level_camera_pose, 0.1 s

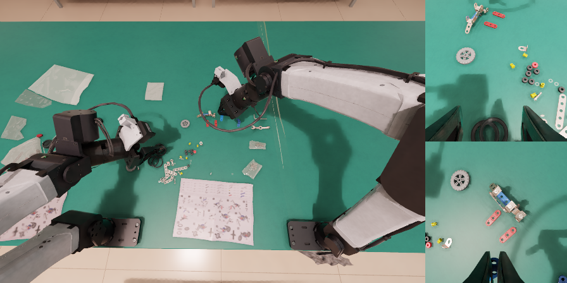R 25 463 306, -54 83 15, 63 28 73, 8. L -180 464 199, 65 61 45, 52 8 -85, 49. Camera 556, -1 92 39, 100 1 0
R506616326446583515563528573008 L455616300565561545552508415049

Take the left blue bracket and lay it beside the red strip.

R509627331482598508582510557005 L442623297534585540531530410049
